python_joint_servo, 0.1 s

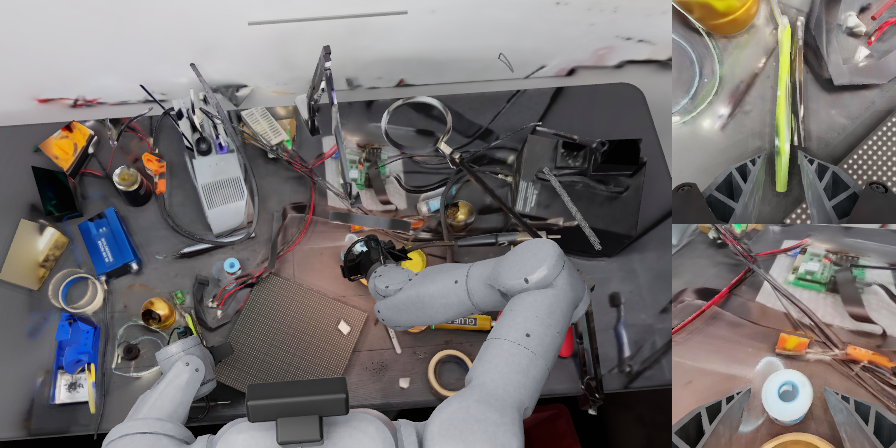R joints -13 -53 -46 -96 107 -21 -37, 463 -129 33, 71 16 -69, 22 -97 0, 52. L joints 116 -54 -73 -124 -91 35 74, 238 224 15, 24 10 -97, 36 -93 0, 24. Camera -28 -36 1335, 39 -3 -92, -8 -100 0
right.servo_j([-0.230, -0.927, -0.802, -1.682, 1.864, -0.366, -0.647])
right.gripper.move(0.052)
left.servo_j([2.019, -0.946, -1.274, -2.157, -1.586, 0.610, 1.293])
left.gripper.move(0.024)

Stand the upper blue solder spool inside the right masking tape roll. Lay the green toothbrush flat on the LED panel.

right.gripper.move(0.048)
left.gripper.move(0.020)
